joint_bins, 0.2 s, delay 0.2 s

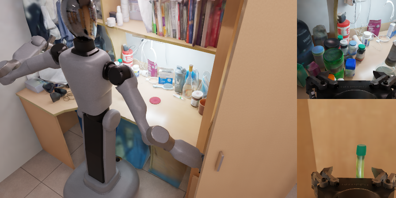R joints -90 43 57 38 60 19 -16, 218 -951 20, 66 -71 -24, -73 -68 1, 90. L joints 142 -53 -112 -121 -52 35 51, 300 463 299, 75 -30 -59, -36 -93 1, 102. Camera -751 -832 1103, 67 40 -62, 51 -86 0

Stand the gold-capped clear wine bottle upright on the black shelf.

106 137 138 152 131 129 132 226 128 128 128 128 128 128 128 255
